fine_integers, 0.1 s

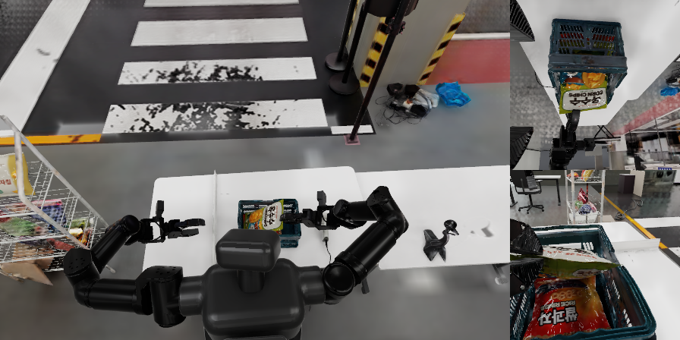R 407 -170 213, 27 81 -51, -10 -51 -86, 3. L 369 195 278, 17 -90 -41, -2 -42 91, 93. Camera -190 -1 1524, 56 -4 -83, -8 -100 -1
40697,-16990,21293,-20992,2715,-2336,316,36864,19532,27789,19988,832,1817,9318

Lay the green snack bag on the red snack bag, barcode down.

40695,-16876,20606,-20967,2360,-2501,0,36888,19536,27811,19978,848,1821,9371
